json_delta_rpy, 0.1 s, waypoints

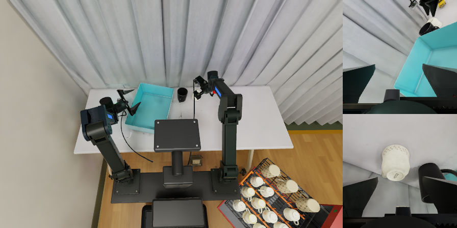R 563 -177 88, 36 32 -88, -61 79 3, 80. L 449 231 205, 69 -71 -16, -53 -34 -78, 84. Camera -84 23 993, 47 0 -88, 0 -100 0

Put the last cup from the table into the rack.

{"right": {"position": {"x": 15.5, "y": 3.1, "z": 2.8}, "rotation": {"roll": -0.9, "pitch": -1.4, "yaw": -0.9}, "grip": 0.95}, "left": {"position": {"x": 0.1, "y": -0.5, "z": 0.6}}}
